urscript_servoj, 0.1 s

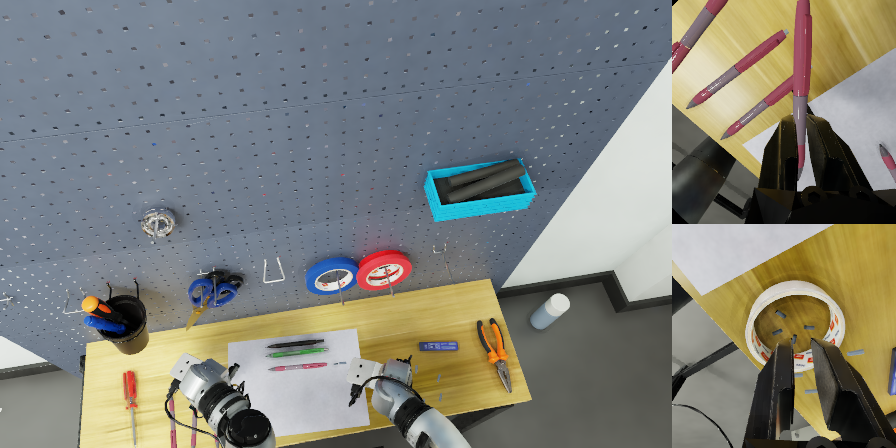R joints -50 -31 55 22 -12 56 50, 274 -169 47, 6 -6 -100, 93 -35 8, 13. L joints -74 -9 95 24 35 66 27, 282 191 60, 3 12 -99, 85 -53 -4, 9. Camera 73 -33 1132, 49 -3 -87, -5 -100 1
servoj([-0.8662, -0.5446, 0.9538, 0.3856, -0.2113, 0.9848, 0.8786]) # right
rq_move(214) # right
servoj([-1.2851, -0.1529, 1.6574, 0.4169, 0.6164, 1.1433, 0.4734]) # left
rq_move(227) # left

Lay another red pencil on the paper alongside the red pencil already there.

servoj([-0.8599, -0.5466, 0.9346, 0.4188, -0.1984, 1.0395, 0.8819]) # right
rq_move(210) # right
servoj([-1.2287, -0.2002, 1.4597, 0.4268, 0.7134, 1.2369, 0.3167]) # left
rq_move(255) # left
